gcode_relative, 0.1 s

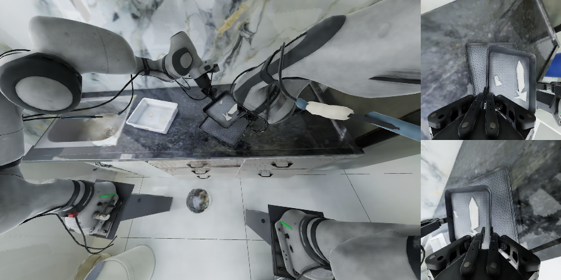R 495 -203 133, 26 34 -90, -53 -73 -43, 18. L 614 -42 118, -10 -43 -90, -56 -72 41, 4. Camera 61 -130 659, 45 12 -89, 13 -99 -7

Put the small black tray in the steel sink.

T1 G91 G1 X-1.2 Y-1.8 Z5.0 A0.0 B0.0 C0.0 S17.7
T2 G91 G1 X0.0 Y0.0 Z0.0 A0.0 B0.0 C0.0 S0.3
